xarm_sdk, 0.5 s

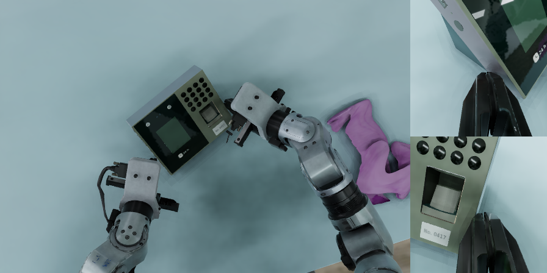R 356 -80 42, 62 53 -57, 67 -74 4, 0. L 292 78 35, 71 -34 -61, -46 -89 -3, 0. Camera 168 18 847, 18 -5 -98, -27 -96 0
right.set_servo_cartesian([356.5, -80.4, 42.3, 176.0, -55.2, 45.4])
right.set_gripper_position(0)
left.set_servo_cartesian([291.9, 78.5, 34.7, -176.8, -52.4, -29.9])
left.set_gripper_position(0)

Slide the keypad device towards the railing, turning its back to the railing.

right.set_servo_cartesian([353.7, -93.5, 42.6, 180.3, -55.9, 38.6])
left.set_servo_cartesian([313.5, 45.8, 41.7, -179.5, -54.4, -29.7])
